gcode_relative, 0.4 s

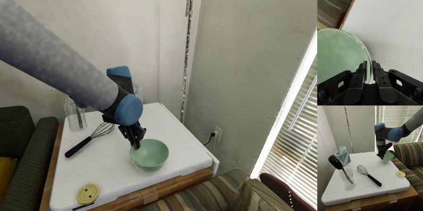R 690 -23 73, 0 -23 -97, 0 97 -23, 11. Camera 323 -347 492, 76 47 -45, 54 -84 5

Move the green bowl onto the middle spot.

G91 G1 X0.0 Y0.5 Z13.8 A0.1 B0.3 C-0.1 S0.0
